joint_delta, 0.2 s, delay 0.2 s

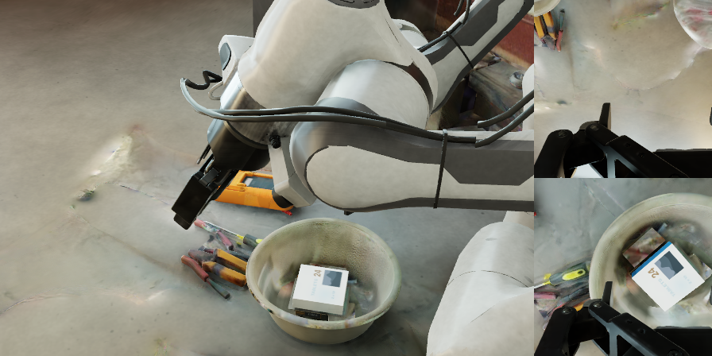R joints 30 -18 7 -152 1 134 -30, 317 -22 190, 0 -2 -100, -90 43 -1, 88. L joints 2 -64 9 -160 2 125 5, 346 319 402, 49 -1 -87, -2 100 -3, 88. Camera -38 843 896, 40 -71 -58, -87 -49 0

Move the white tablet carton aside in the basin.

R511532503511509531479500
